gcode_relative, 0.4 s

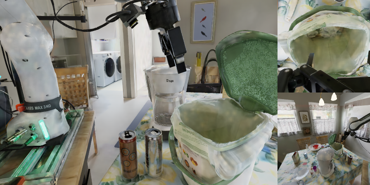R 428 -200 356, 28 0 -96, 11 99 3, 88. Camera 260 -623 423, 14 95 -27, 99 -16 -4

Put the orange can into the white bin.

G91 G1 X-38.6 Y7.4 Z-23.7 A0.4 B5.0 C-1.2 S87.8
